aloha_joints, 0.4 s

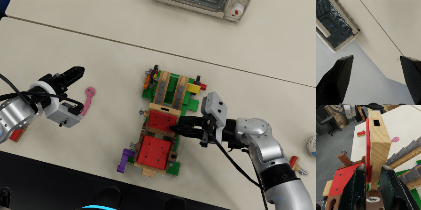R joints -85 -70 84 8 96 9 64, 278 -47 159, -7 97 -23, 91 -3 -42, 14. L joints -32 96 -15 -15 18 -16 -35, 337 204 157, 74 -26 -62, -34 64 -68, 58. Camera 143 -40 808, 25 6 -97, 23 -97 0
[-0.554, 1.672, -0.257, -0.259, 0.322, -0.276, -0.607, 0.71, -1.475, -1.225, 1.465, 0.145, 1.682, 0.161, 1.110, 0.17]

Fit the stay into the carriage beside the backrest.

[-0.642, 1.620, -0.346, -0.284, 0.601, -0.480, -0.604, 0.71, -1.475, -1.225, 1.465, 0.145, 1.682, 0.161, 1.110, 0.00]
